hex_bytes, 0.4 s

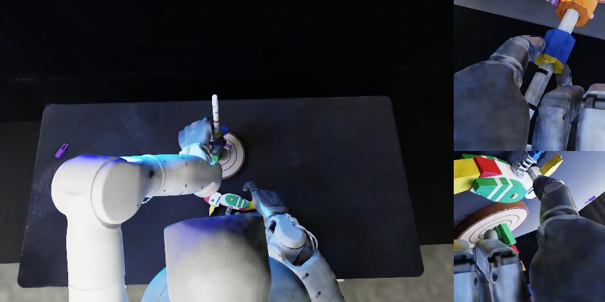R 42 1161 284, -46 87 18, -33 2 -94, 65, tips -55 -58 203, -54 -137 203, -26 -75 100, -5 -78 94, 13 -85 83. L -35 1052 459, 36 87 33, -63 -3 78, 24, tips -42 80 195, -43 115 197, -25 76 99, -4 79 94, 15 84 84. Camera 1231, -1 93 36, 100 1 0

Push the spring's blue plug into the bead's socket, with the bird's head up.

8237FC83A80080080052D800800800800800800800800800800800800800800800800800800800800800FFF800800800800800800800800800800800800800800800
